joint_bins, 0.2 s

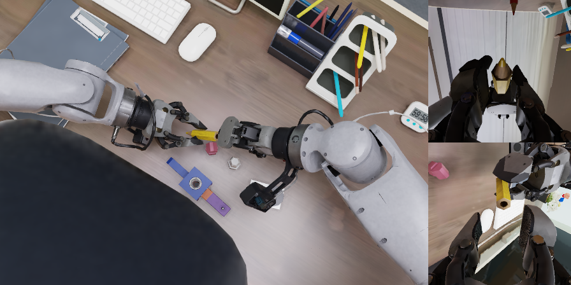R joints 2 -47 -16 -100 -126 -11 -44, 331 9 219, -23 75 -62, -16 59 79, 45. L joints 49 -24 -14 -116 -132 16 -3, 312 66 174, 26 -87 -42, 96 29 0, 21. Camera 194 -44 967, 15 9 -98, 54 -84 0

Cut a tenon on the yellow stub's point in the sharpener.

128 123 127 128 127 124 130 84 128 128 128 129 128 128 128 0
